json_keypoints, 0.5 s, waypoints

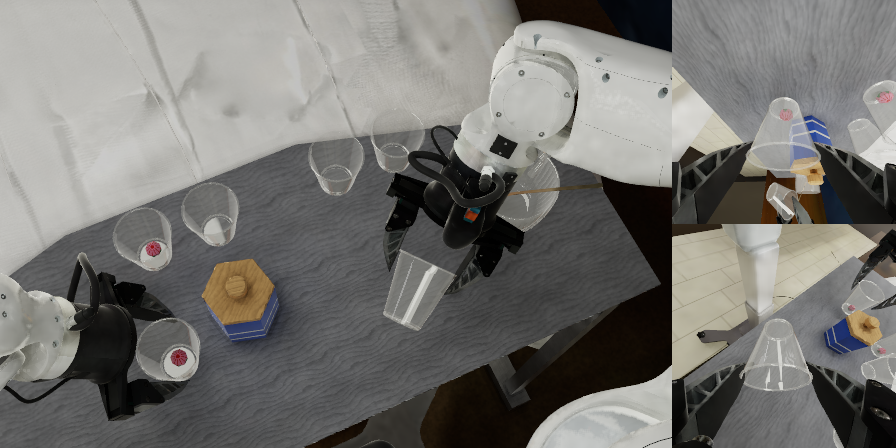R 275 -218 104, -29 50 -81, 72 68 16, 69. L 309 67 83, -9 -57 -82, 99 -16 0, 69. Camera 51 -10 967, 34 -15 -93, -41 -91 0
{"right": {"points": [309.8, -278.3, 201.4, 242.6, -248.4, 96.6, 306.5, -187.6, 111.1]}, "left": {"points": [320.4, 134.7, 181.5, 353.5, 59.6, 83.2, 265.3, 74.1, 83.1]}}

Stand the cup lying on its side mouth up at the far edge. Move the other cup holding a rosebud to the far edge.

{"right": {"points": [328.6, -247.4, 221.8, 286.8, -234.9, 101.9, 326.5, -162.0, 127.0]}, "left": {"points": [414.2, 180.9, 182.1, 454.2, 110.2, 83.7, 367.4, 114.4, 83.8]}}
